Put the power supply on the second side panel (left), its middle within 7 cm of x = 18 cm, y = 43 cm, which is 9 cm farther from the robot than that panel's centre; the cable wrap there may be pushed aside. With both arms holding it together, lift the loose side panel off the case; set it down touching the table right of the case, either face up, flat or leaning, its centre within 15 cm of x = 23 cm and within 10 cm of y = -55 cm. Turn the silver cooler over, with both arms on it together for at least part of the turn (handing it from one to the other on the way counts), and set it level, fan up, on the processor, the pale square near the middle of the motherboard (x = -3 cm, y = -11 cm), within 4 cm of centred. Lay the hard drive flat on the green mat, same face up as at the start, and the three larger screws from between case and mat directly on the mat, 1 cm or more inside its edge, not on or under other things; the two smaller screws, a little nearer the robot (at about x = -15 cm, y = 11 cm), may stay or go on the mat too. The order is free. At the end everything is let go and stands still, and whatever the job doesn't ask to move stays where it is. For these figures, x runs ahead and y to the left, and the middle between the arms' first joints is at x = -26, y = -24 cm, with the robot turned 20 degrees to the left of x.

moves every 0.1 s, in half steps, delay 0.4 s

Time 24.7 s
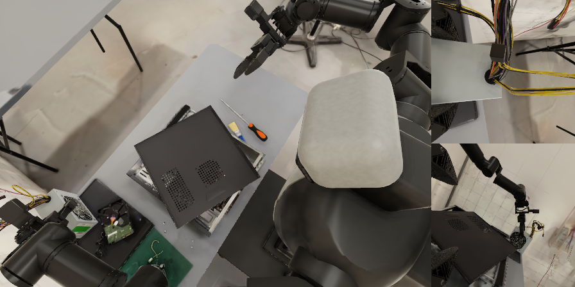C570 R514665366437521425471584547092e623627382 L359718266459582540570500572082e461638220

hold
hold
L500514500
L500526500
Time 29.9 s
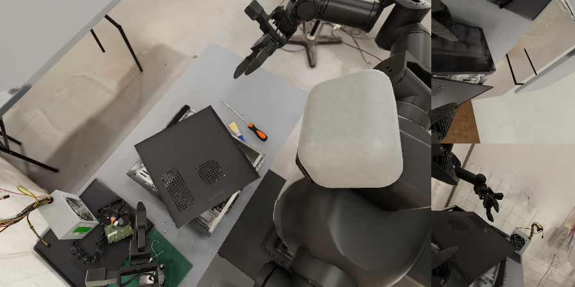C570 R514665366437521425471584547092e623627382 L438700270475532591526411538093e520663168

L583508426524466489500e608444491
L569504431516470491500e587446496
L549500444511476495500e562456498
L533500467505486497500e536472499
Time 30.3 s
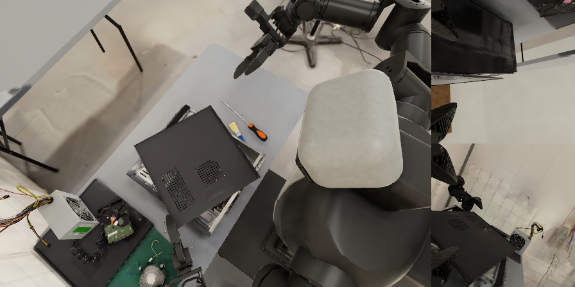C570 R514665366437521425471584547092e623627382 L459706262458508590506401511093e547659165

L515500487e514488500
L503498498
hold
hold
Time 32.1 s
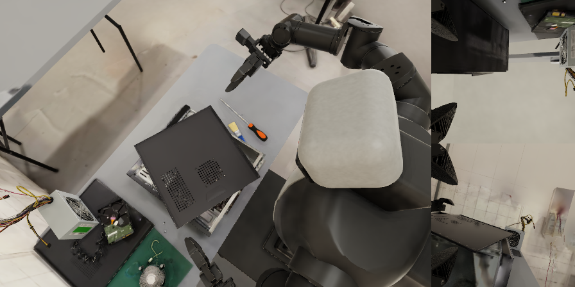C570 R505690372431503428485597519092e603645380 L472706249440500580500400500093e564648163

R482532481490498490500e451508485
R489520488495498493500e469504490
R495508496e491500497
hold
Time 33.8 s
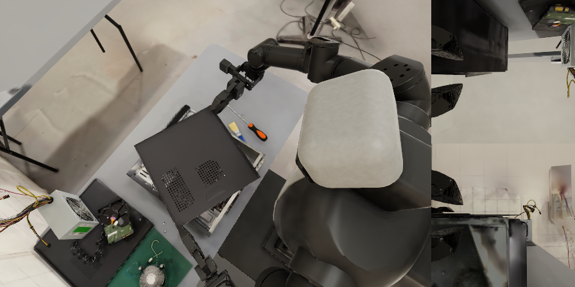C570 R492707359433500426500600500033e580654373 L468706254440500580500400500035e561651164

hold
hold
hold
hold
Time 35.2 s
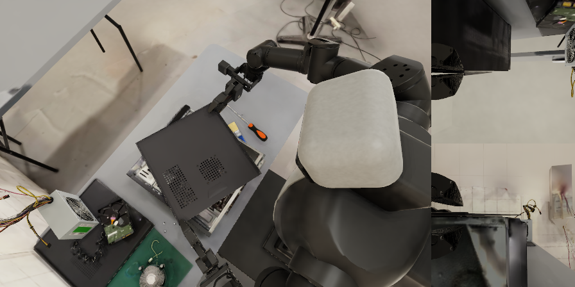C570 R491707357433500426500600500026e580654373 L468706259440500580500400500003e561653165

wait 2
R500476500 L503476501
R500450500 L503450501
R501458502 L501454504
R499482503 L498476504
L498492501
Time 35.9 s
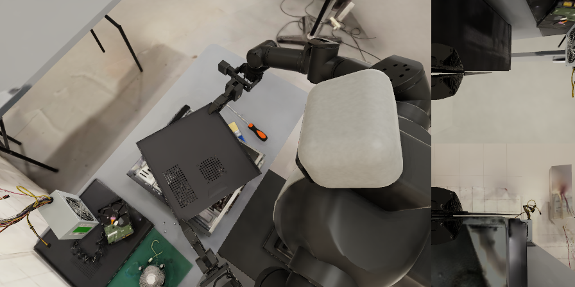C570 R491706357433501426501600500003e581654373 L469706259440500580500400500003e561652164

L498492501
L497492502
L497492502
L497492502
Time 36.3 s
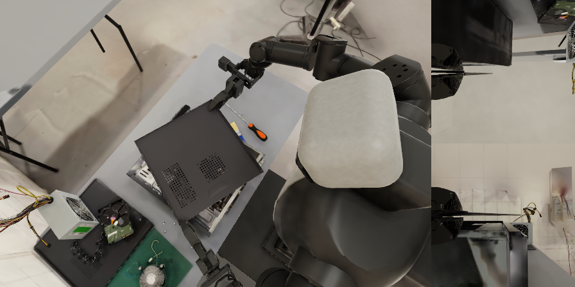C570 R491701357433501426501600500003e585653374 L469701259440501580499400500003e562649163

L498494501
L498496501
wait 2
R509494506 L501492509501502502498
R516488513500504500497 L504486517
R521486517 L506484523500504500498
R523490516500504500497 L506488520500506500498
R522490514 L504486519
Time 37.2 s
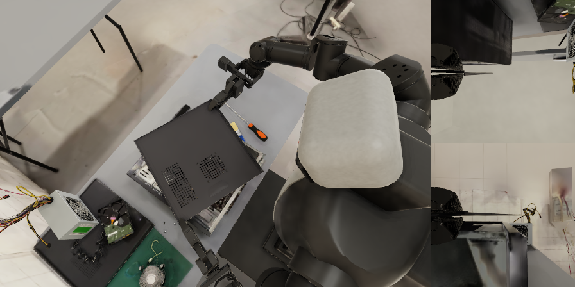C570 R491700358432500426500600500003e586653375 L469700259440500580500400500003e562649163

R523490516500504500497 L505486521500504500498
R523488516499504498497 L506486523502504499498
R524488517499504498497 L506486523501504497498
R524486517502504499497 L506484523500504500498
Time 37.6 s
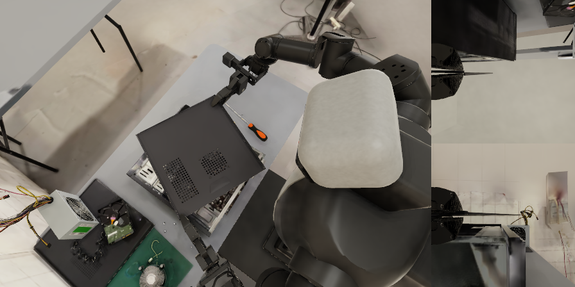C570 R494697361430500428499600500003e591652376 L470697263443500582501400500003e561649163

R523486516502504499497 L506484523500504500498
R522490514 L505488521500504500498
R522490514500504500497 L505488521500504500498
R523488516 L506486523500506500498
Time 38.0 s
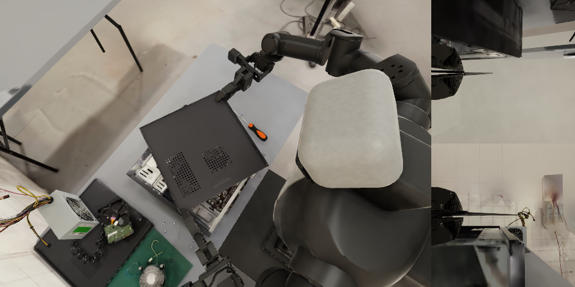C570 R498694364428500430500600500003e596650377 L471694267445500584500400500003e561650163

R523488516499504498497 L508486522
R523488516499504498497 L508486522502504499498
R518494509 L506492515
R517492510502504499497 L504490517500504500498
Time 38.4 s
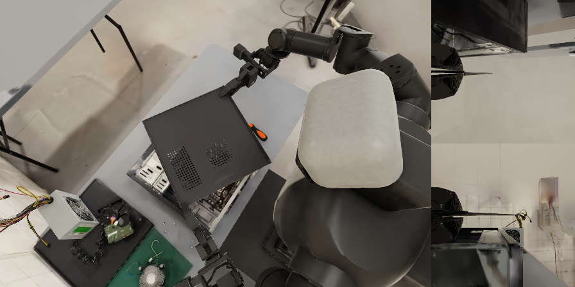C570 R502692367426500432499600500003e601649378 L472691271447500585501400500003e560650163

R519488514 L504486519
R524486517500504500497 L507484524500504500498
R523488516 L506486523502504499498e489504498
R518494509 L503490515
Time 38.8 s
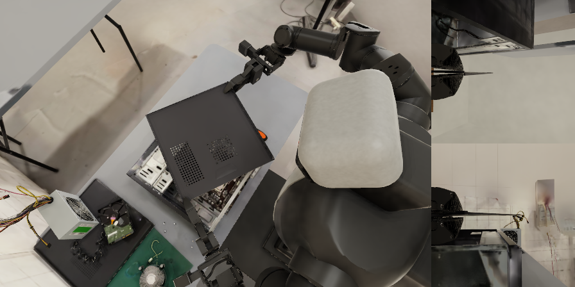C570 R505689370424500435500600500003e606647379 L473689275450500586501400500003e559651163

R517492510500502500497 L504490517499504498498
R521490512501504497497 L504488519
R523486516501504497497 L506484523500504500498
R523486516500504500497 L507486524502506499498
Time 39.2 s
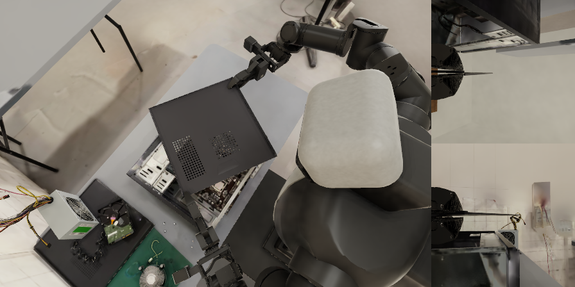C570 R509686373423500436499600500003e610644379 L474686279452500588501400500003e558652163

R517492510 L504490517
R517492510500504500497 L504490517
R521488512 L505488518500502500498
R523486516502504499497 L507486524500504500498
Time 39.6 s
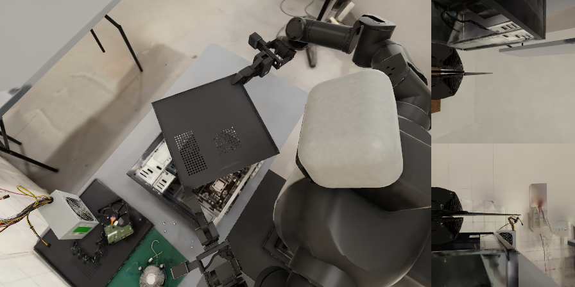C570 R512684376421500439500600500003e613642380 L475684283455500589500400500003e556653163

R522486514 L506486523502504499498
R516492509 L506490515
R540474530499508498497 L512472545500510500498
R571452553499516498497 L520450578500516500498
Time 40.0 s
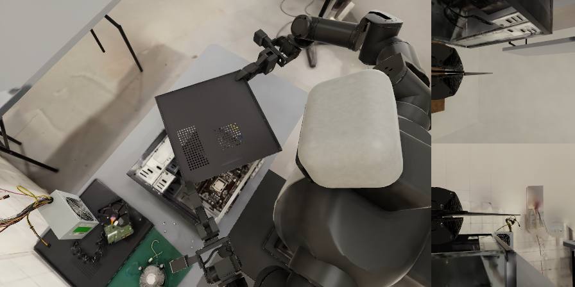C570 R516682379419499441499600500003e617639380 L476681286457500590501400500003e555655164

R586438565502518499497 L527432598503520501498
R583440564502518499497 L527436598502518499498
R581442561501518497497 L525438597500518500498
R579446557501516497497 L524440595502518499498
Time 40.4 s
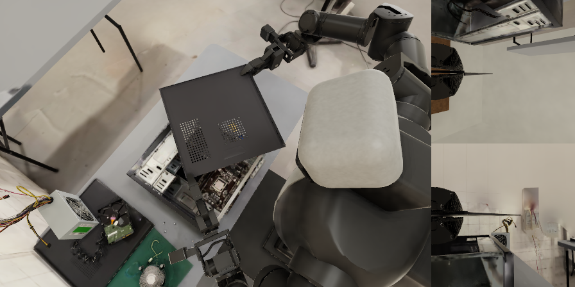C570 R522677384417500445500600500003e622633380 L477677294461500592500400501003e551658166

R570452552499514498497 L522446585502516499498
R562460544499512498497 L519454577502512499498
R547470533501510497497 L513466561502510499498
R537474525501508497497 L510474549502508499498
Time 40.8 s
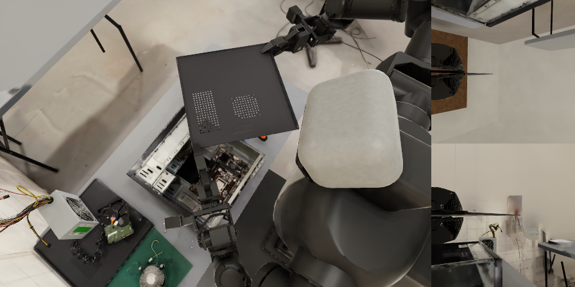C570 R538664397410499456499600500003e631612381 L483664313474500597500400501003e541670175

R530488518501506497497 L507486539500506500498
R526498516501504497497 L508496533501506497498
R523504516499504498497 L509502530
R518502512 L506502523501504497498
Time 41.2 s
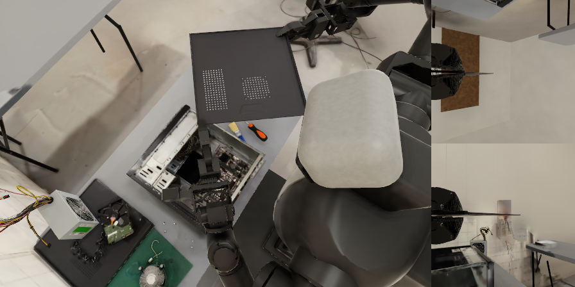C570 R549656406407499464499600500003e631600380 L486656327483500598501400500003e532678187

R518502512501504497497 L506502523e479504515
R519502514502504499497 L507502527500504500498e474504515
R523502516502506499497e509504496 L509502530500506500498
R518502512 L506500523
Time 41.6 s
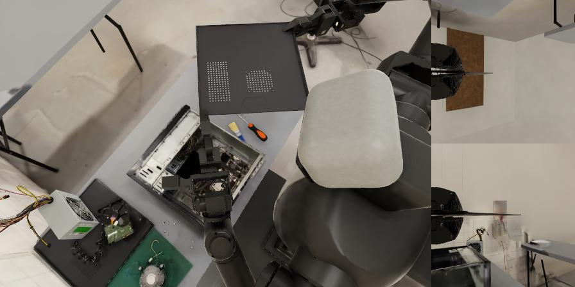C570 R554655409405499467499600500003e631598380 L488654333486500599501400500003e529680193

R518502512499504498497 L509500523501504497498
R520502515 L509500528501504497498
R521502517500504500497 L509502530501506497498e476502521
R515502511 L506502523e473500514
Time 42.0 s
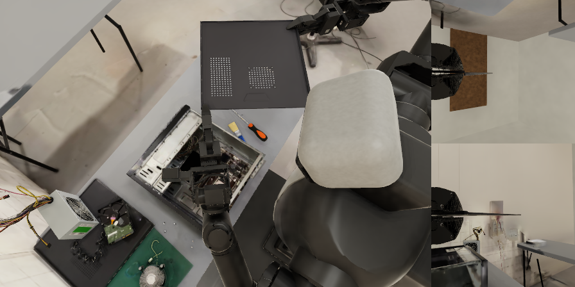C570 R557655412404500470499600500003e632598379 L489654338489500599501400500003e525681197

R514502510501504497497 L505502521500504500540
R515502511 L506502523500504500540
R518500512500504500497 L506502523499504498540
R514494513 L502506520499502498540
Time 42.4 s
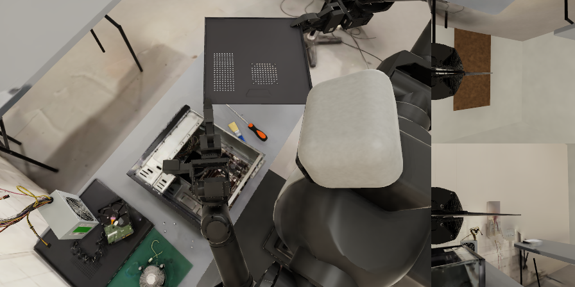C570 R561655415404499473499600500003e633599379 L490654342492500600500400500003e522682201

R511494509498504501497 L500510517499502498540
R507494507 L499510513498500497540e482498503
R502480528e503520501 L499496484498500497529e485492479
R499466547e499542506 L502482457497500499516
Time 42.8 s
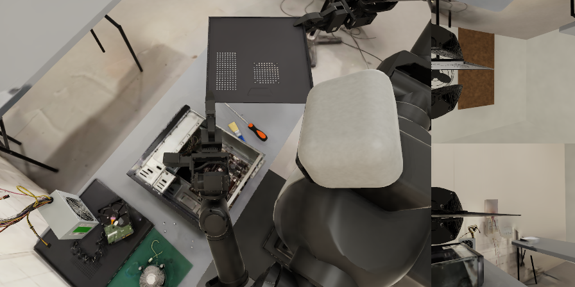C570 R564656416403501475501600500003e633599379 L492653346495499600501400499045e518682204

R492462542505502507497 L497490468497498499506
R492472520505504507496 L493502490
R498488504 L493510500
R501492502 L493510500
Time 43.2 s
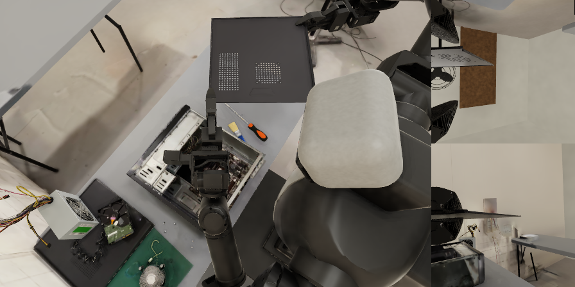C570 R566656419403503475503600498004e633601379 L493652346496499600500400499089e516682203

R499492503 L493510500
R499490503 L493510500
R499492503 L496508501
R501494502 L497506499
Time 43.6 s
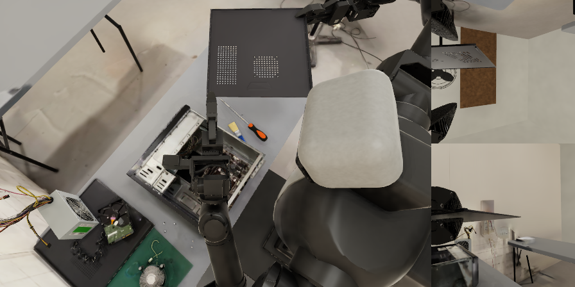C570 R565653423403501477501600500004e633604380 L493650343496499600500400499093e516681200

hold
hold
hold
hold
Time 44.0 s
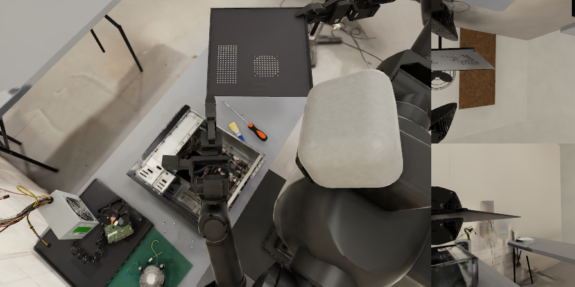C570 R565652423403501477501600500004e633604380 L493651343496500600500400500093e516681200

R496508498499500503496e498510501
R489530495496500505496e495526503
R482560488494504509496e493546505
R482592481492508513496e496564501
R489618474490514514496e500580493
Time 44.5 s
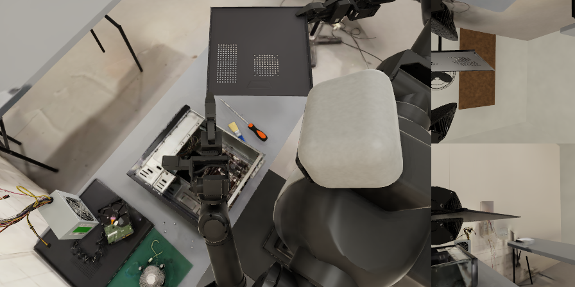C570 R565652423403501477500600501004e633605380 L493651343496500600500400500093e516681200

R501638470489522515496e507592483
R527652465487532509496e521600466
R558666460486542505496e538600447
R594668460489550498496e547594431
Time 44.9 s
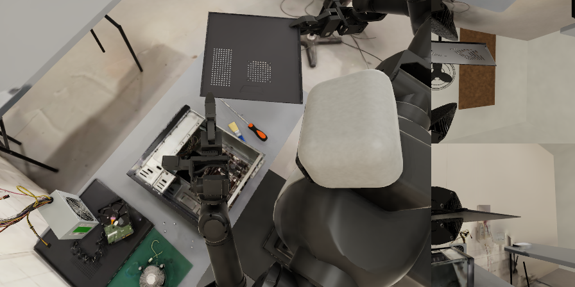C570 R562665421402492482492600498004e633614379 L493651343496500600500400500093e516681200

R622666452489554491496e554580419
R646648450493556483496e556560413
R661628447495554479496e557542410
R664606442496550476496e555526414
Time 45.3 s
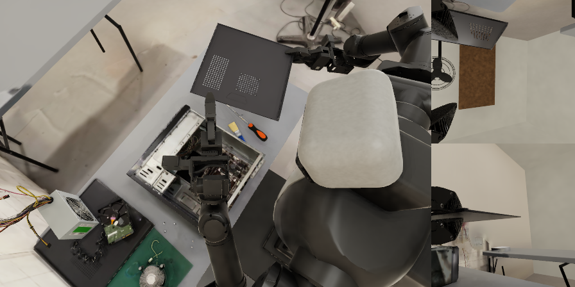C570 R568694416402484507483599495004e637632372 L493651343496500600500400500093e516681200

R651580447497542475496e547512424
R620554456497530478496e535502442
R574528470498518487496e522498465
R530510487501508494496e508498487
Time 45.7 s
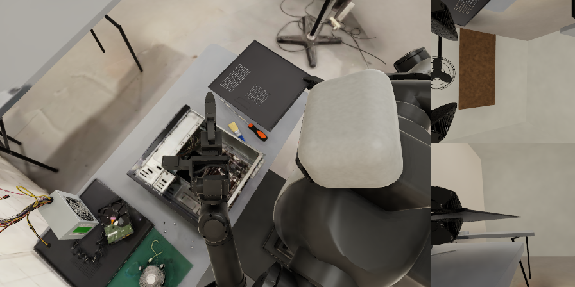C570 R597722407411495545493600497004e647644356 L493651343496500600500400500093e516681200

R504502495
R497500495
R496500498
R496500498
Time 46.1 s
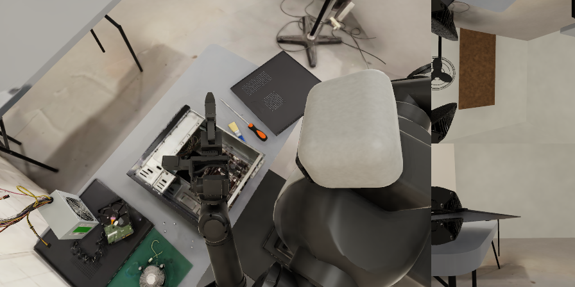C570 R618731400422506562505600496004e654645345 L493651343496500600500400500093e516681200

hold
hold
hold
hold
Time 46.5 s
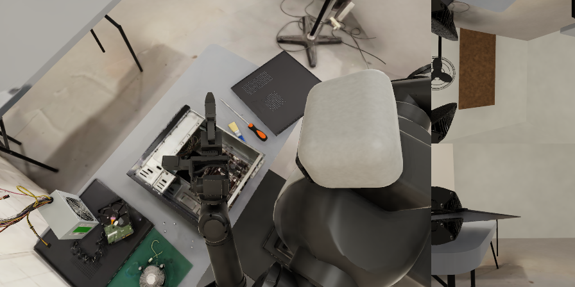C570 R618732400422506562505600496004e654645345 L493651343496500600500400500093e516681200

R500512500499498498496
R500524500496498498496
R500532500495502496496
R499534498
R501522497
R501522497
R502526499
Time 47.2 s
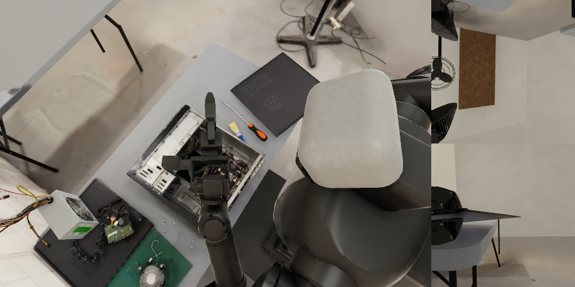C570 R618734400421508561506600495004e652647345 L493651343496500600500400500093e516681200

R501522497499500498540
R500510500499500498540
R502504499499500498540
R503504498499500498540
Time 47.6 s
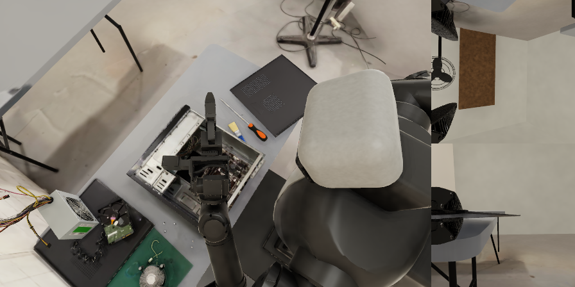C570 R618739400422509562507600494003e650652343 L493651343496500600500400500093e516681200

R503504498499500498540
R503504498499500498540
R503504498499500498526
R503502498499500498514
